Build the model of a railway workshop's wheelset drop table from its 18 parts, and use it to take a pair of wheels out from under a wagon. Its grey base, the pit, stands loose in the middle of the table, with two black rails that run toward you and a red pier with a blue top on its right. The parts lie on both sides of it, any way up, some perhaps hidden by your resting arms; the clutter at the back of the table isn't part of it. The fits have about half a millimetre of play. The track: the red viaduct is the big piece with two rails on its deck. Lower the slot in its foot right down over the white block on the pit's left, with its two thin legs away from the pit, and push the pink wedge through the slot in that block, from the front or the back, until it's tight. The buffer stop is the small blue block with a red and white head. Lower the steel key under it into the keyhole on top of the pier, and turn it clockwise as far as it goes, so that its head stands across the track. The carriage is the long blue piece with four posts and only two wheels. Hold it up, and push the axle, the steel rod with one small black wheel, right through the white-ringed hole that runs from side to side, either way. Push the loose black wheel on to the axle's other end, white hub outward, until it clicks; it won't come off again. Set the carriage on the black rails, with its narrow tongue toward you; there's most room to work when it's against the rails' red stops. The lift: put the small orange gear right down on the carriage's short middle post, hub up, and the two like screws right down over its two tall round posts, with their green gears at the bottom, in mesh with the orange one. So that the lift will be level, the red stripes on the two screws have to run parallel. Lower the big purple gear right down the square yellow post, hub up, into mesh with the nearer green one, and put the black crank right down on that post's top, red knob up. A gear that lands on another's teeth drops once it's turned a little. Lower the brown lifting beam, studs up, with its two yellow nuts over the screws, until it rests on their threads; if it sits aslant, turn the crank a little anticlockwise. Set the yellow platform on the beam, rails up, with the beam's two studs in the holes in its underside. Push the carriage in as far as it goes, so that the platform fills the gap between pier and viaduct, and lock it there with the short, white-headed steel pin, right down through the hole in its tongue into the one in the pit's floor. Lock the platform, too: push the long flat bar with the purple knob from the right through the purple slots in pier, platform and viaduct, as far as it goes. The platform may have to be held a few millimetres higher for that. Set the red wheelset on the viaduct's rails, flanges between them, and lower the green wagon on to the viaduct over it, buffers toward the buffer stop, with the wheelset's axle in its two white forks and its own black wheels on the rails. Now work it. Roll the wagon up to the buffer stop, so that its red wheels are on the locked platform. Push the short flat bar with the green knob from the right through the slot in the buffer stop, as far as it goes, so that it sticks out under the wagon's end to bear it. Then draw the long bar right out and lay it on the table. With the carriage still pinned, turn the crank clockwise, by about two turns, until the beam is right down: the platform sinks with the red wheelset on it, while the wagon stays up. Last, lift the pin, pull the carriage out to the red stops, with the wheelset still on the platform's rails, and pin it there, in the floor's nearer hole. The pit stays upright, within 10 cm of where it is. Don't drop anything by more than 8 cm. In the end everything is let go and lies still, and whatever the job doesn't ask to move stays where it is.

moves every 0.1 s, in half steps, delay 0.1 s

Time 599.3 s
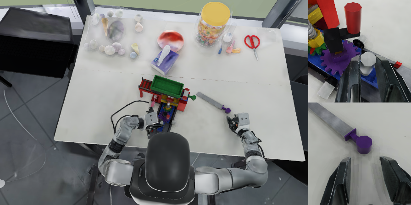C566 R601741335485553584598497519036e592687264 L516734321585548519520503402016e456720276

L496500482
L496500482
L496500482
L496500482
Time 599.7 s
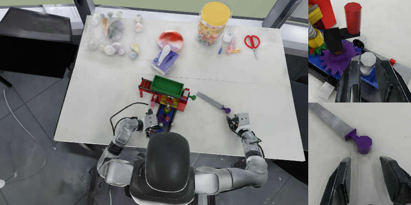C566 R601741335485553584598497519036e592687264 L516734318585548519521503402016e455720274

L496500482
L496500482
L496500480
L496500482
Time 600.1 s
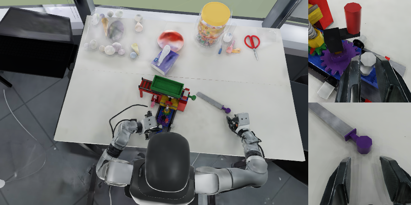C566 R601741335485553584598497519036e592687264 L515734316585548519521503402016e454720272

L496500482
L496500482
L496500482
L496500482
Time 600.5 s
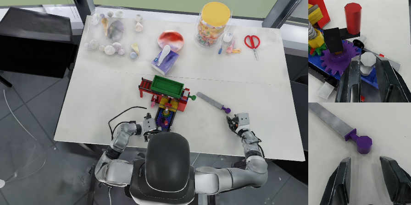C566 R601741335485553584598497519036e592687264 L514734314585548519521503402016e453720269

L496502480
L496502482
L496500480
L496500480
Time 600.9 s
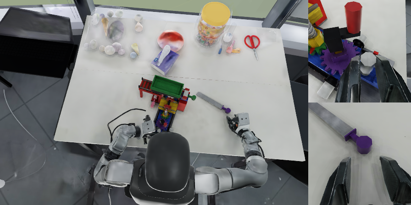C566 R601741335485553584598497519036e592687264 L513734311585548519521503402016e452720267

L496500480
L496500482
L496500480
L498500482
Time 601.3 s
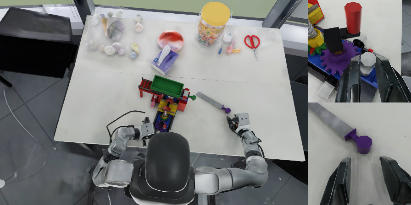C566 R601741335485553584598497519036e592687264 L512734309585548520521503402016e452719264

L499500484
L499502486
L499504486
L499504488
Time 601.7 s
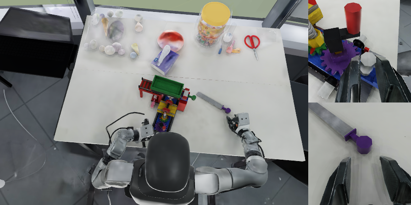C566 R601741335485553584598497519036e592687264 L512734307586548520521503402016e451719262

L501506490
L501508492
L501508494
L501508494
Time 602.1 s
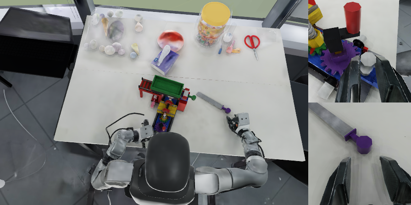C566 R601741335485553584598497519036e592687264 L512734307586547520521503402016e451719262

L499508494
L499506494
L501506494
L501506494
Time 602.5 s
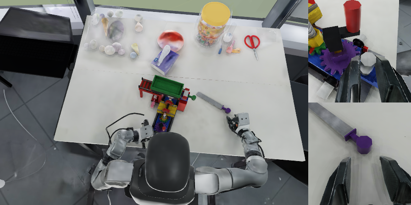C566 R601741335485553584598497519036e592687264 L512734307586547520521503402016e451719261

L499504494
L500502496
hold
hold
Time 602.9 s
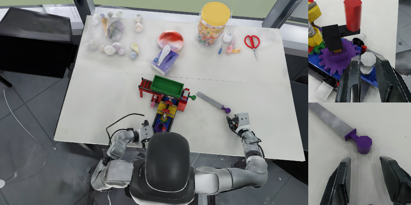C566 R601741335485553584598497519036e592687264 L512735306586548519521502402016e451719261

hold
L500502500
L502506500
L502508500
L500508500
L498508500
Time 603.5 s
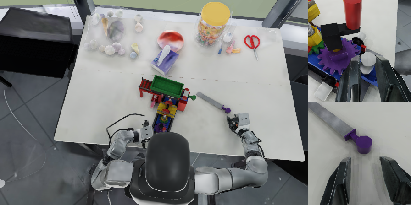C566 R601741335485553584598497519036e592687264 L512736306586548519520502402016e451719261

L498510500
L498510502
L498510502
L500508500
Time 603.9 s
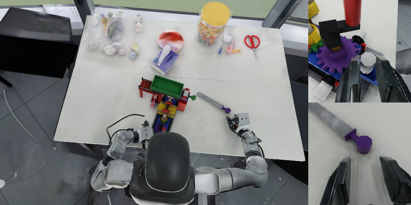C566 R601741335485553584598497519036e592687264 L512737306586547519520502402016e451719260

L500506500
L500506500
L498504500
L498504500
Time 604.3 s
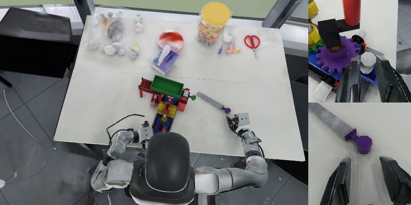C566 R601741335485553584598497519036e592687264 L512737306586547519520503402016e451719260

L500504500
L498504500
L500500500500500500490
hold
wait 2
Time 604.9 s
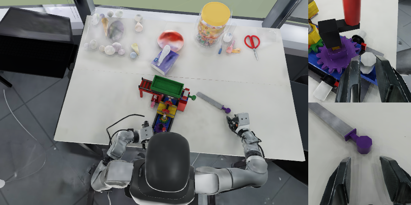C566 R601741335485553584598497519036e592687264 L512737306586547519520503402016e451719260

L500500500500500500514
L500500500500500500513
L494496501500500500509
L490490499
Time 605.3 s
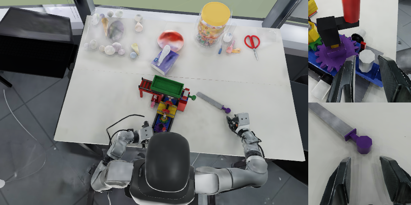C566 R601741335485553584598497519036e592687264 L512737306586548518520502402026e451719260

L482486498
L480482498
L482480498
L486480499
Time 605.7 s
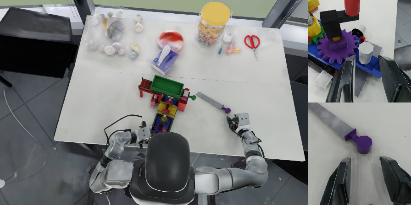C566 R601741335485553584598497519036e592687264 L508737305585549519520502402027e449718259

L486482499
L486482499
L486482499
L492484499
